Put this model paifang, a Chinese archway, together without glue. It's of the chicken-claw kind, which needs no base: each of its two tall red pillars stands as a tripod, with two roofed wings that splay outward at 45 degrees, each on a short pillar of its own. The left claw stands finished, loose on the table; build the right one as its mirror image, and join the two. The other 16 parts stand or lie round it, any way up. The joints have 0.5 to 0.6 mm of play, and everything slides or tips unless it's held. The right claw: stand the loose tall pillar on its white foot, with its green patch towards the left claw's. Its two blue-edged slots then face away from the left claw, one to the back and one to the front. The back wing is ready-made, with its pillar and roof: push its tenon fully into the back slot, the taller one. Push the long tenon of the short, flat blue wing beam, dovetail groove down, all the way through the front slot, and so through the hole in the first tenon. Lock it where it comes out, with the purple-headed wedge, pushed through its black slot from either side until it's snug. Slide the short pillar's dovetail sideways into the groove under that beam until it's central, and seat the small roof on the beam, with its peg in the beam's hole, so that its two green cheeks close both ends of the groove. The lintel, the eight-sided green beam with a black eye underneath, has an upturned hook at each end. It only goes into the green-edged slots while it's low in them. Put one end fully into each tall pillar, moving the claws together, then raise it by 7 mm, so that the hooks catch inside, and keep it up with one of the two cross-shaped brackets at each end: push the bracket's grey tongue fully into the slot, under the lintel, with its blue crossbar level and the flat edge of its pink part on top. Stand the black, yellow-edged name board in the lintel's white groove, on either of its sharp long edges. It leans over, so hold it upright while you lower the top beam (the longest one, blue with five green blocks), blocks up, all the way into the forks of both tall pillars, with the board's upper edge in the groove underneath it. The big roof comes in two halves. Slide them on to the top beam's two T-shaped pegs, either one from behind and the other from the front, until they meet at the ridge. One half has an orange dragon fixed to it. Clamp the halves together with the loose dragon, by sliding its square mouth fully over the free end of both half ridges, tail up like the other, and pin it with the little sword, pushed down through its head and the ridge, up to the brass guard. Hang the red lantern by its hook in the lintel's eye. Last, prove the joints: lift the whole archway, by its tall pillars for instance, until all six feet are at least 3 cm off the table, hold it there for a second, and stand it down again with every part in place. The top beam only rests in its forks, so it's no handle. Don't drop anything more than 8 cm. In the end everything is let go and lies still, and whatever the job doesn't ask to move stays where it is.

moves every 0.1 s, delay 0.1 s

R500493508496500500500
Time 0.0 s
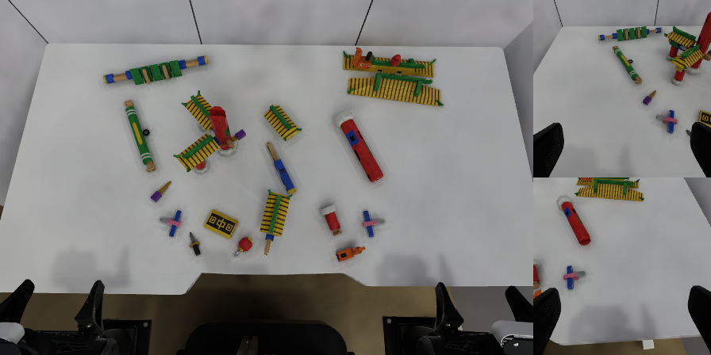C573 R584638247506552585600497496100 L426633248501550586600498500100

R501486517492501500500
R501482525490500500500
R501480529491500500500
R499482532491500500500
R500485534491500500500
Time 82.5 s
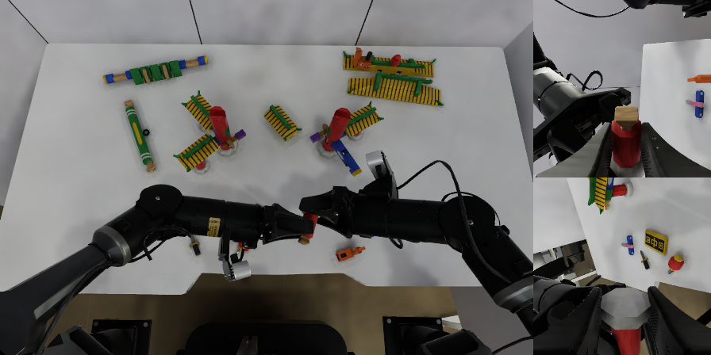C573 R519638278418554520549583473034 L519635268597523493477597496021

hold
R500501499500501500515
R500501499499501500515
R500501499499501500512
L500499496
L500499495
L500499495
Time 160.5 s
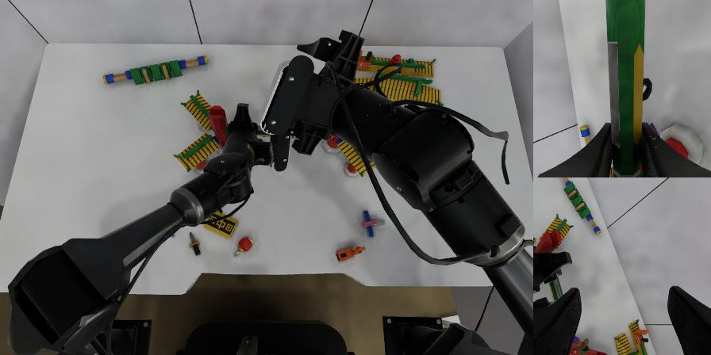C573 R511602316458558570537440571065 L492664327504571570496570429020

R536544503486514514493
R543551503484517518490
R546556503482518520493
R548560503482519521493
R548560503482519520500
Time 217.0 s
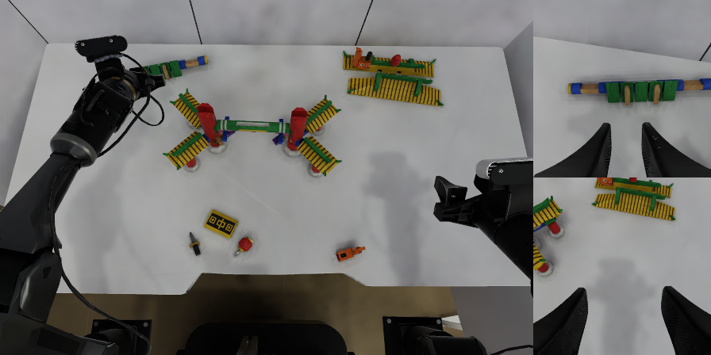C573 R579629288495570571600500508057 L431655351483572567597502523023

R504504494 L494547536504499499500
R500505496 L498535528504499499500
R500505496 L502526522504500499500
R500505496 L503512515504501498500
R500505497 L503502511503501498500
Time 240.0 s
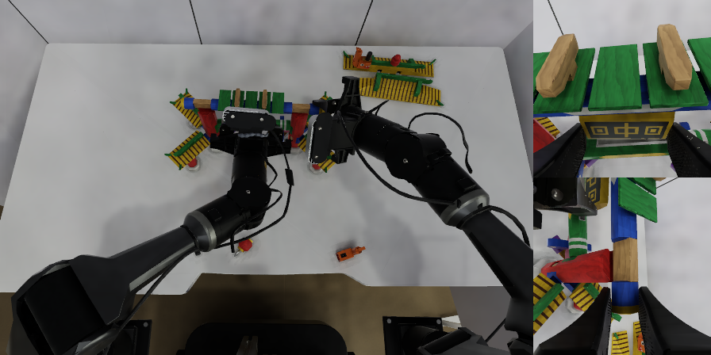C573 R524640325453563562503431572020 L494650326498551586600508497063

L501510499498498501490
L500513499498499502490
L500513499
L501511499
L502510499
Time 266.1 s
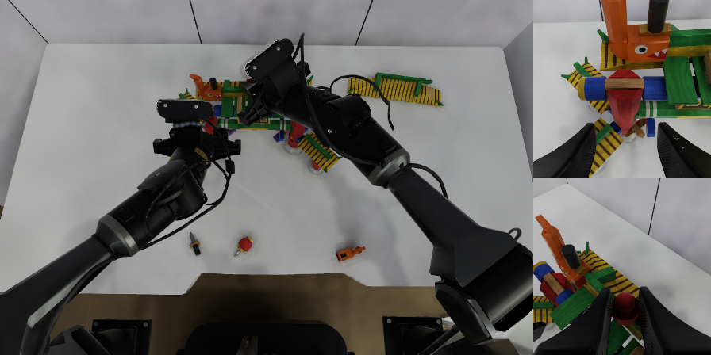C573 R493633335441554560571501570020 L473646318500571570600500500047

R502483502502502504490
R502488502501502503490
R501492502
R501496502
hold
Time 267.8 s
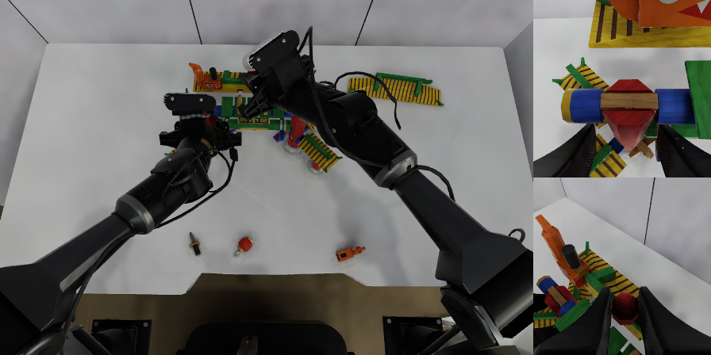C573 R494627336441551562573502568020 L472655325498572569600502501047

L501501506
L501499504
L501499503
L501499503501501498460
L501499503501501498460
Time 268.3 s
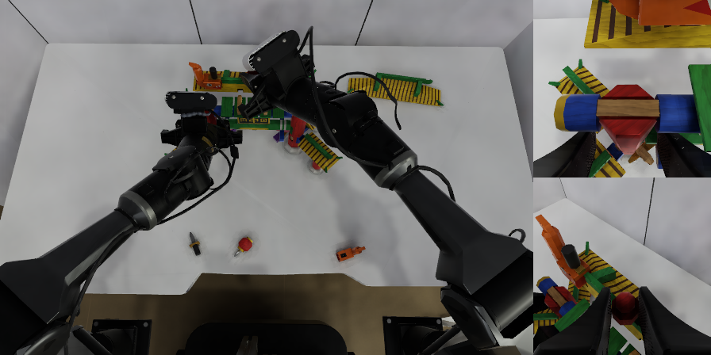C573 R494627336441551563573502568020 L472655326499572570600501501032

L501499502501500498468
L501500501501500499471
L501500501501500499471
L501500500501501499471
hold
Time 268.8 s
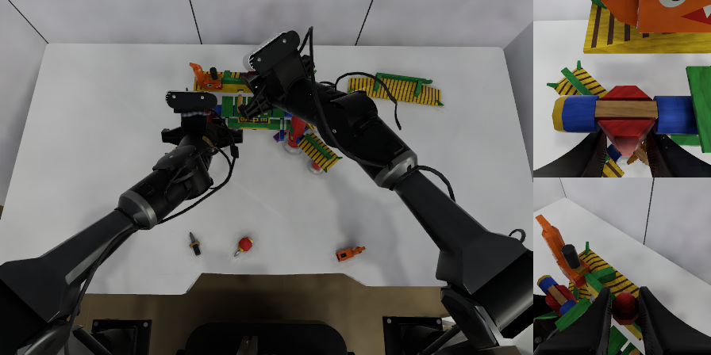C573 R494628336441551563573502568020 L472655327499571571600500500030

hold
hold
hold
hold
R501500499
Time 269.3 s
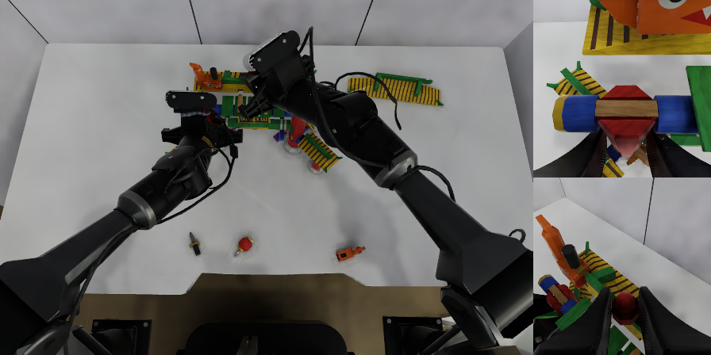C573 R494628336441551563573502568020 L473655327500571571600500500030

R500500498
R499500496
R498500496
R498500495
R498499494
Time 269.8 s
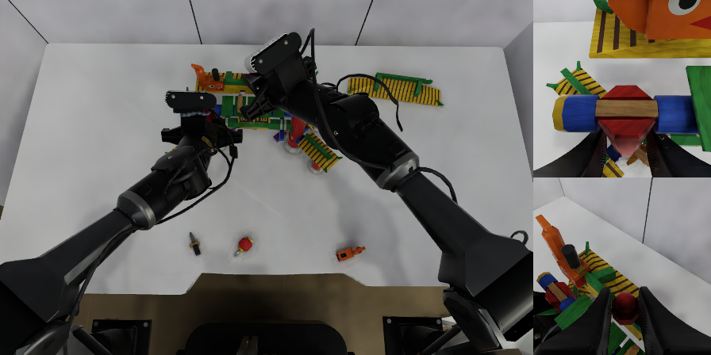C573 R495628336442551563574501567020 L472655327500570571600500500030

R498499494
R497499493
R496499492500499501490
R496500490
R496500489
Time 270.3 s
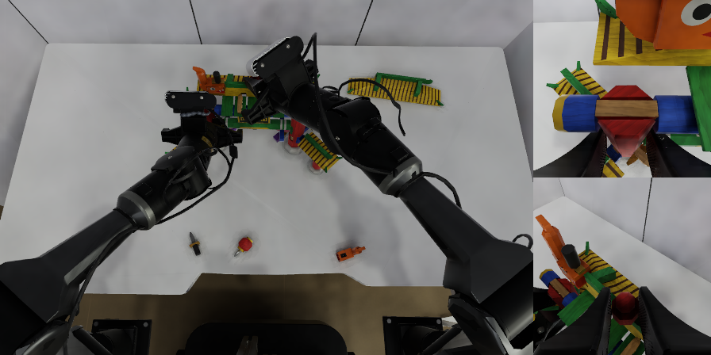C573 R496628334442550564574501567020 L473655327500570571600500500030

R495501489
R494501488
R494501487
R494502485497498501490
R493502484497498501490
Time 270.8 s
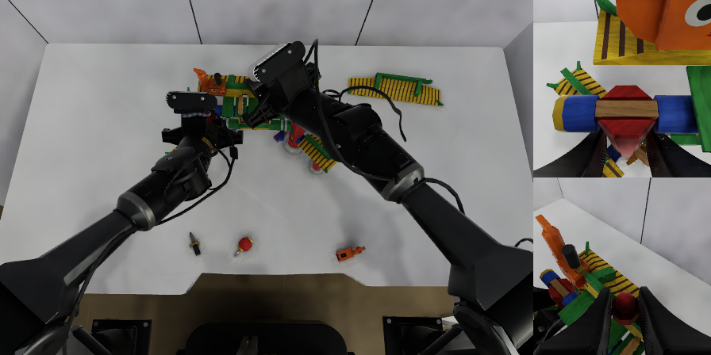C573 R496627333442549565575499567020 L473655327501570571600500499030

R493502483497498501490
R492502482496498501490 L498500501
R491502481496498500490 L498500501
R490503479495498500490 L498500502
R490503480495497501490 L497499502
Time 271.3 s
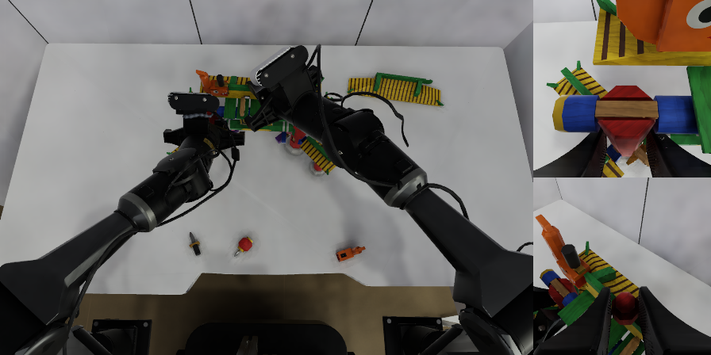C573 R497627332443548567575498566020 L474655326502570571600500498030

R489503481495497501490 L496499502
R489503482495497501490 L496500503
R488503482494497501490 L496500503
R488503483494497501490 L496500503
R488503483495497501490 L496500503
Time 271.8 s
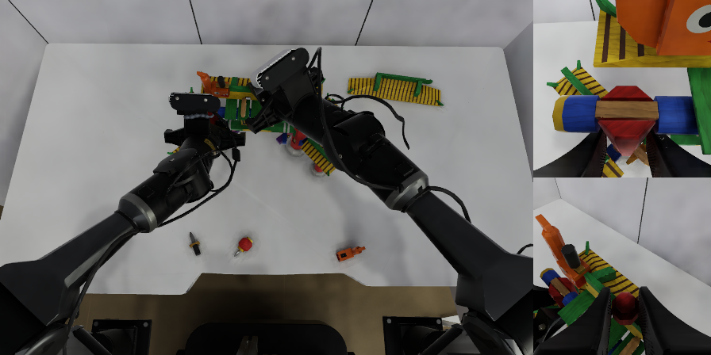C573 R497627331443548567576498565020 L474655326502570571600500497030

R488503482495497501490 L495500503
R488503483494497501490 L496500503
R488503483494497501490 L496500503
R488503483494497501490 L495500503
R493502495496499501490 L496500503
R498501508498500500490 L496500503
R496501509 L495500503
R494503509497499501490 L496500503
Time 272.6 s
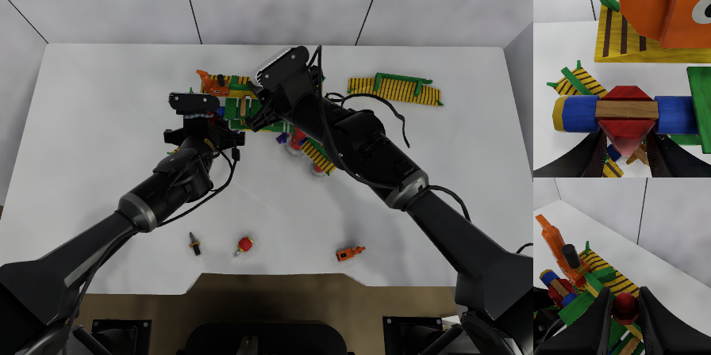C573 R497626332443547567576498565020 L473655326501570571600499499030

R493507508496499501490 L498500501
R493508509496498500490
R495508506497499500490
R496507503
R497506501
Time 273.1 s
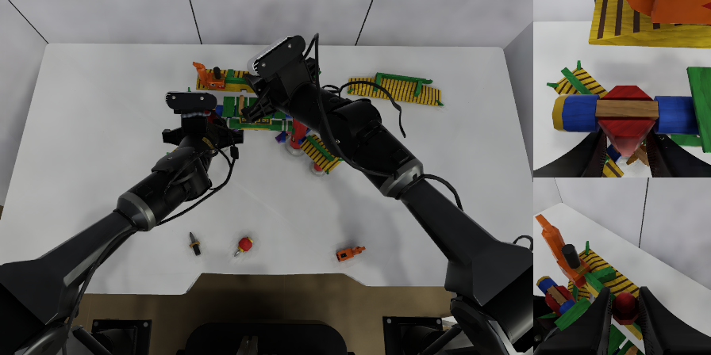C573 R496626335442548566575500566020 L473655327501570571600498500030

R497506501
R496506501
R497506501
R497505501
R498503500
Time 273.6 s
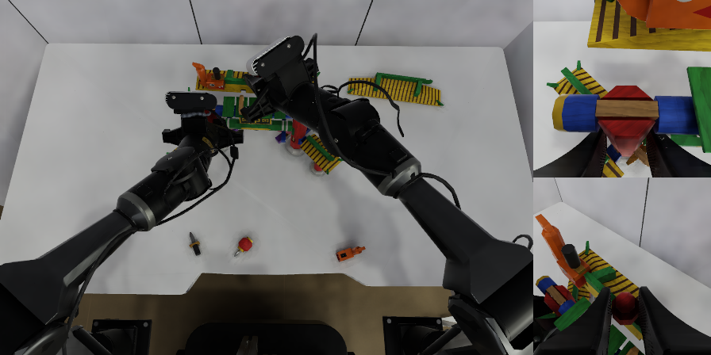C573 R495627335442549565575501566020 L473655327501570571600498500030

hold
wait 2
R499499499
R499499498499499500490
R498498497
R498498496498498500490
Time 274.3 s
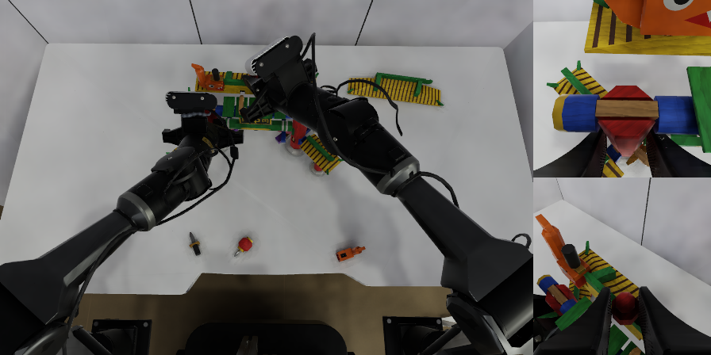C573 R495627335442550564575501567020 L473655327501570571600499499030

R499498497
R499499498
hold
hold
hold
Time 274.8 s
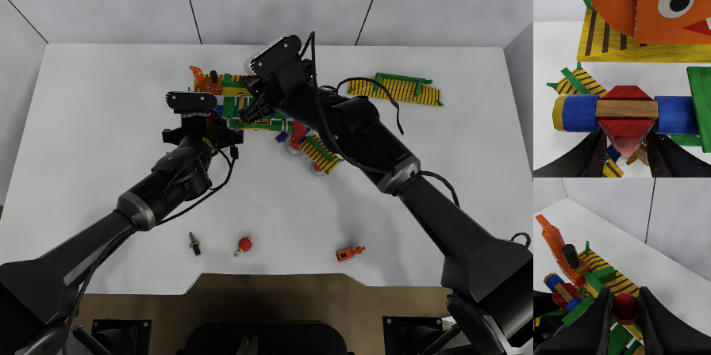C573 R494627334441551563574502568020 L473655327501570571600499499030

R502500500
R502500500
R502501499
R502500498
R501501497
R501500496
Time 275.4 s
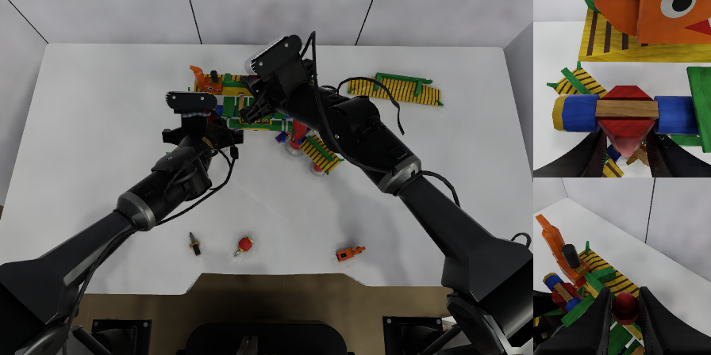C573 R494627334441551563573503568020 L473655327501570571600499499030

R501500495
R501498495
R501498494
R501498493
R501499494
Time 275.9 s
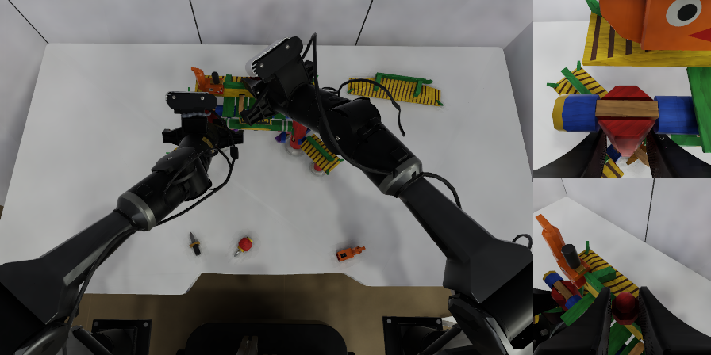C573 R495628333441551563574503568020 L473655327501570571600499499030

R501499495
R500499496
R500499496
R500500496
R500499497
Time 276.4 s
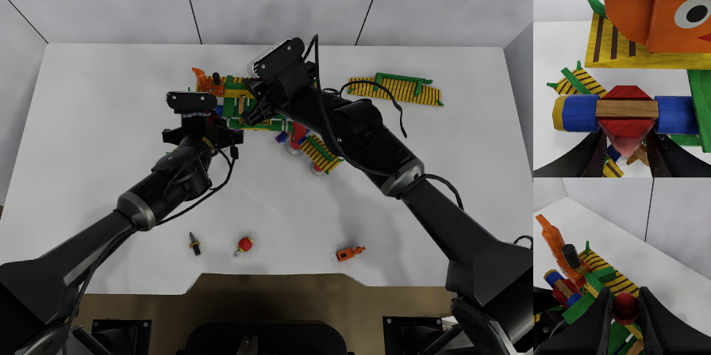C573 R495627333441551563574503567020 L473655327501570571600499499030

R499499497
R499499497
R499500497
R499500498
hold
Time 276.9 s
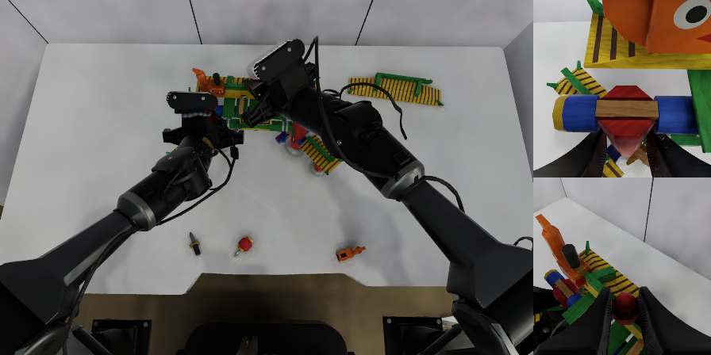C573 R495627333441550563574502567020 L473655327501571571600499499030

hold
hold
hold
R501500502
R502499503
R502499503
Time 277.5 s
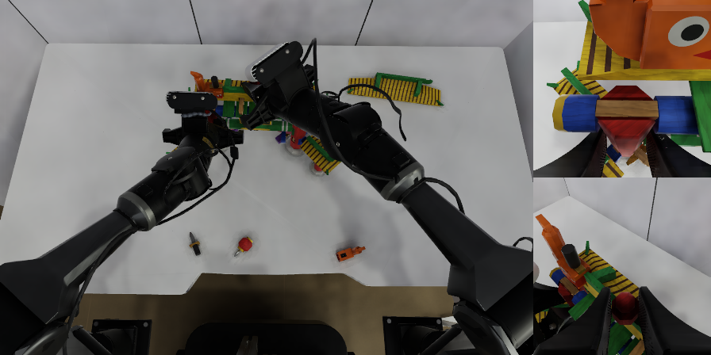C573 R495627331441551562574503568020 L473655327501570571600499499030

R501499501
R501500498
R500500496
R501500496
R501500496
R501500495
R501500493
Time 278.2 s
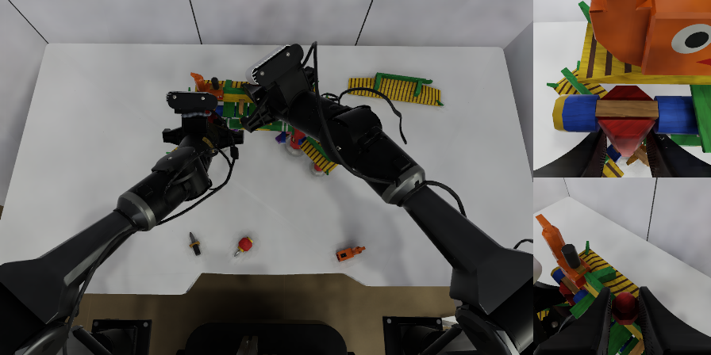C573 R495627331441550563574502567020 L473655327501570571600499499030

R500500492
R500500492
R500500494
R500500496
R500500497
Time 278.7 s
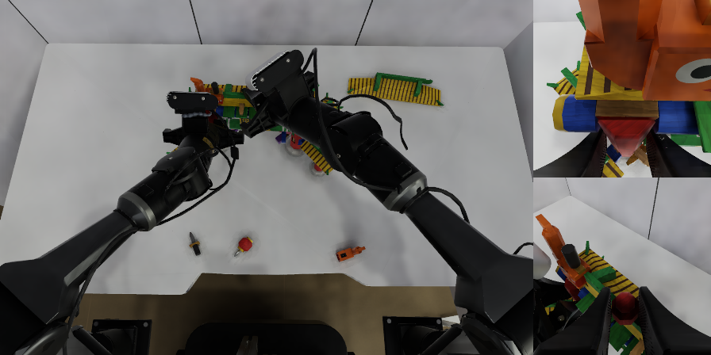C573 R495627328441550563574502567020 L473655327501570571600499499030

R500500497
R500500498
R500500498
R500500498
hold
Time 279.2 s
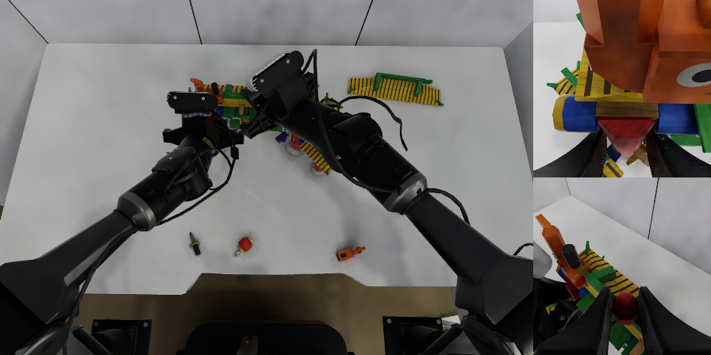C573 R495627328441550563574502567020 L473655327501570571600499499030

hold
hold
R501501501500501500519 L502500500500500500519
R501502504500501500519 L505500499500501500519
R501502504500501500514 L505500499500501500515
R501505505 L508500498500503501500
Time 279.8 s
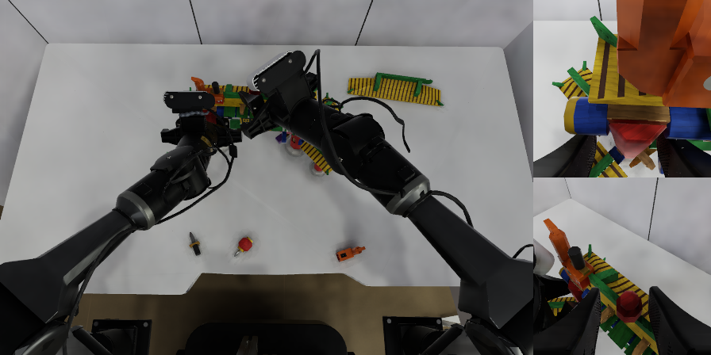C573 R495626328441549564575503567037 L472655327500570571600498502048

R507500497 L509493490500504502500
R514494489 L509486482500504502500
R519492483 L510480476500505502500
R521492482 L509479472500505501500
R531497495501505498500 L509480471499505501500
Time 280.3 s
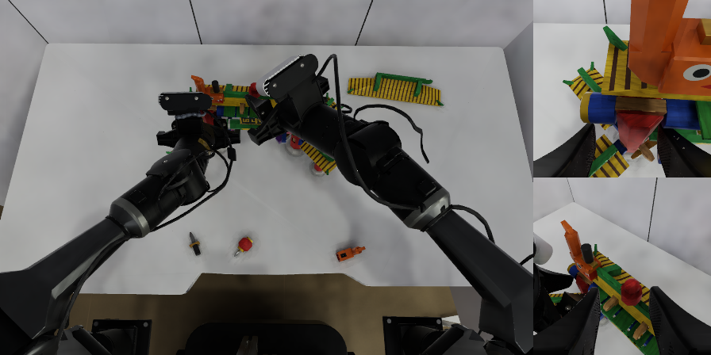C573 R500620321440548564574503567037 L471649323499570572600498503048

R541502510502510499500 L509482471499505502500
R556513523502516500500 L505486477495497494500
R565520530503519501500 L501489483491490486500
R569528532503521500500 L498492487487481476500
R570531532503521499500 L497492489486475469500
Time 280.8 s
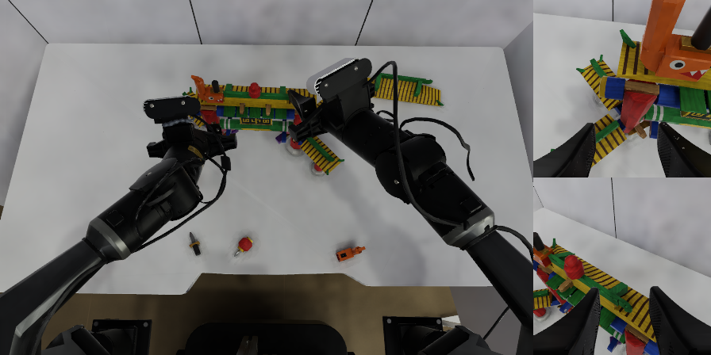C573 R522623327454546576587503550037 L470642316499574567597485517048

R568535531502520499495 L495495490485472466506
R567537530501520499495 L496496490485471465506
R566540529500519499500 L497498490485471465505
R565545528499519498500 L498499490485471464500
R563552527498519497500 L499500490485471464500
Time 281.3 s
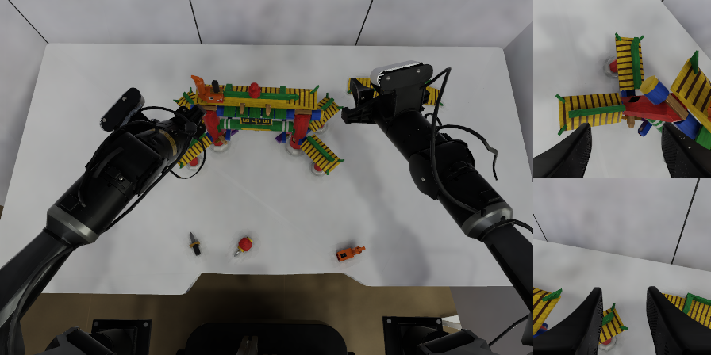C573 R550634338476543587597503525033 L463642313509585553561454565055

R563555527497519496500 L499500491485471464500
R564556527496519496500 L499502491485471464505
R565557526496517497500 L499505491485471464505
R563559524496515497500 L499508491486471464500
R561561523497515498500 L499509492487471464500
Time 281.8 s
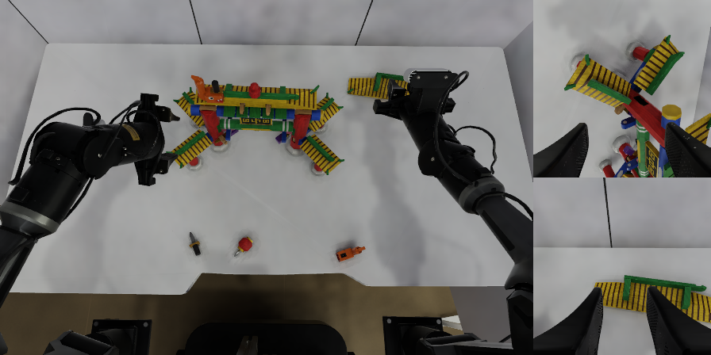C573 R574653347499547588600502500033 L458643310528586543496456590060

R553557520497512498500 L498508495488470464500
R546551518498510498500 L497508496488470464500
R534542514498507498500 L498509498489472468500
R525536511498505498500 L498510499491475471500
R516525508498503498500 L500510500494481478500
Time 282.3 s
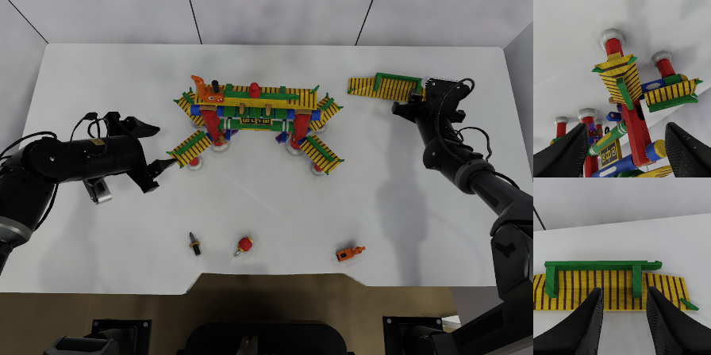C573 R590671353511550586599501486033 L454648308547576545441489580060

R510517505 L501510500496485483500
R507511503 L503505501499492491500
R506510502 L504502501501497496500
R506511502 L505500501
R506511502 L505500500
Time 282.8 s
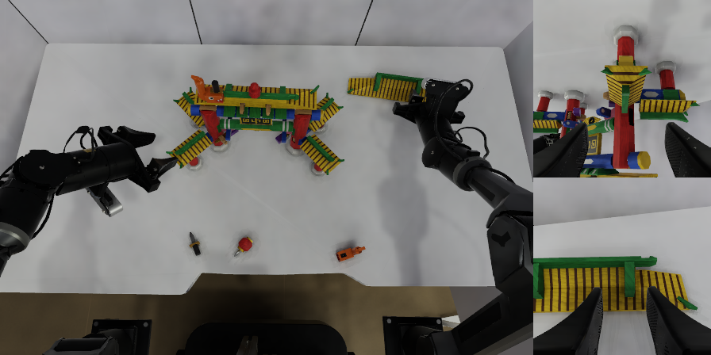C573 R591673354512550586599501485033 L453650308551572548430502571060

R506509502 L505501500502502500500
R504505501 L505501500502502500500
R502502501 L504500500
L503500500
L503501500
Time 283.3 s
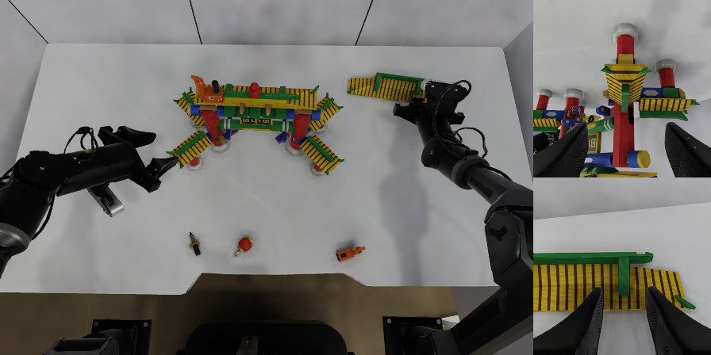C573 R593675354513551585599500485033 L454650308551571549430501571060

L502500499
hold
hold
hold
R501502503
R502504507
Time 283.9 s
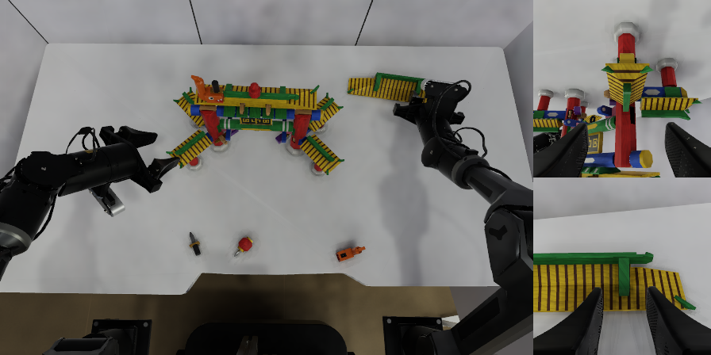C573 R593675354513551585599500485033 L454650308551571549430501572060

R503507513
R504510517
R503509514
R502509510
R500506505
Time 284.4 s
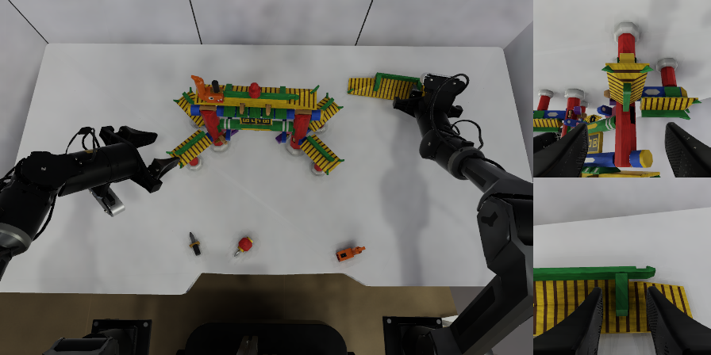C573 R594678360514549586599500484033 L454650308551571549430501572060

R499504502
R499503500
R499503499
R499503499499500500467
R499502499499500500467
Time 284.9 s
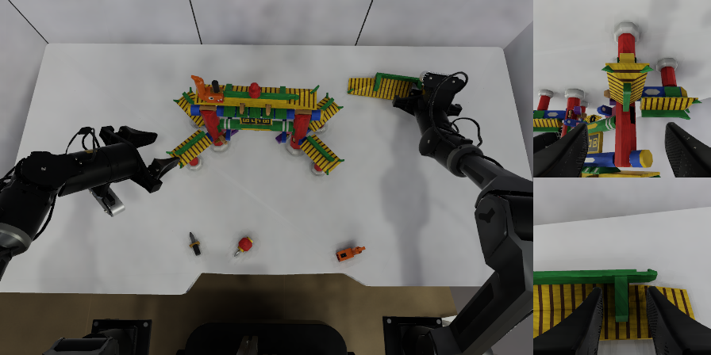C573 R595679361514550586599500484018 L454650308551571549430501572060

R499502499499500500482
R499501499500500500491
R499501500500500500491
R499501499500500500491
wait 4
R500492499 L504505504
R501482498 L508511507500501500500
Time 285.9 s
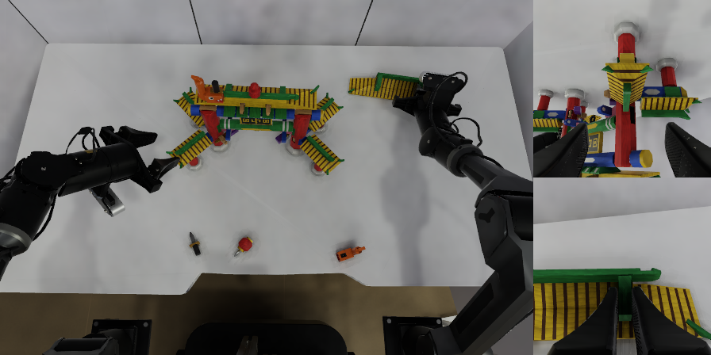C573 R594679361514550585599500484010 L454650308551571549431501572060

R497467491501500501491 L510514510
R493452485504499501491 L509516511
R486435478507498504491 L505511509
R479425474508496506491 L501507506
R472423471508495507491 L500504504
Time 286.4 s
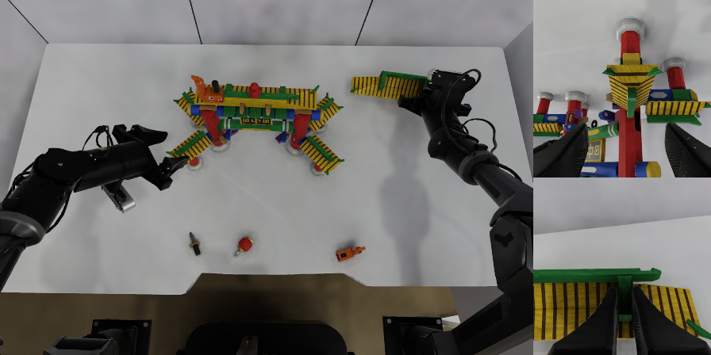C573 R592664354511550586599503486010 L458654310552571548432501573060

R467425469507494507491 L499504503
R463429467506493507491 L499504503
R461432466505493508491 L499504503
R459435465505490508491 L499503502
R472455476504493506491 L500501502
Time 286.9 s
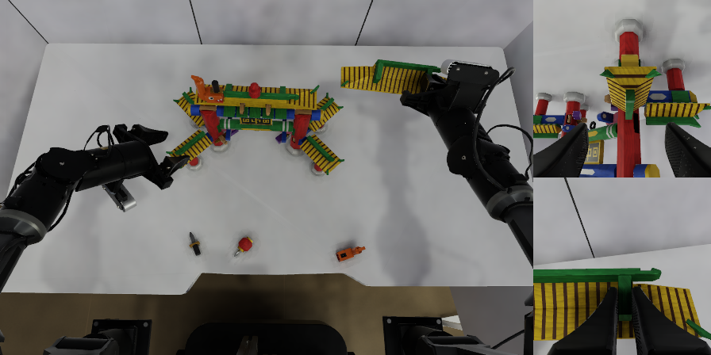C573 R576637341496544590599513497010 L458654311552571548431501573060

R485474487503496503491 L500500501
R495488495
R500492498
R500490499
R500489499503501502491
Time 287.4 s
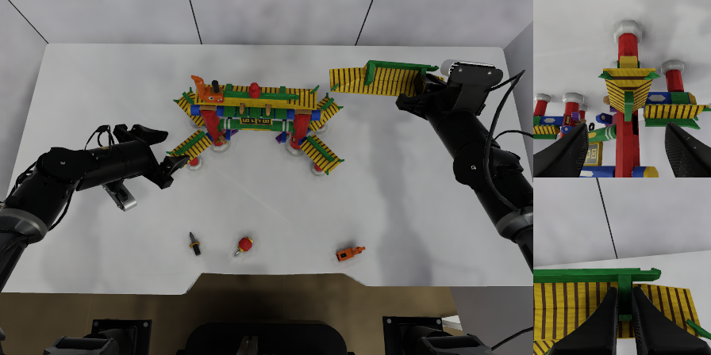C573 R572633338492544590599515502010 L458655311552571548431501572060

R500490499
R500492500
R501495500
R501497501
R501498501
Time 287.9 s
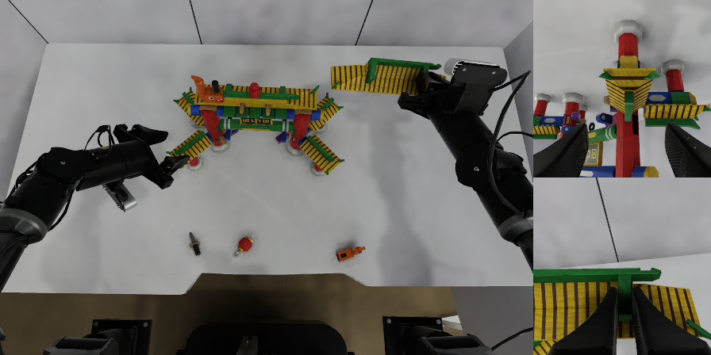C573 R572631338492542590599516501010 L458655311552571548431501573060

hold
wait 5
R495501489498498501491 L497498498503505505500
R491502479496496502491 L494495495505510510500
R478505466491493504491 L489492490509518518500
R466510459487489505491 L484488485511523523500
